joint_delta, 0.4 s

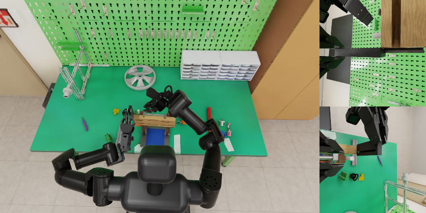R joints -66 -15 50 -93 -21 64 60, 514 91 355, 5 74 -67, 100 -5 2, 23. L joints -33 67 -69 -133 -143 17 -67, 467 186 397, 96 -4 28, 4 100 -1, 17. Camera -151 -29 1428, 54 2 -84, 4 -100 0

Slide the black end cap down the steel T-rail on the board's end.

R500500500500500500500501 L502500498501501500501485
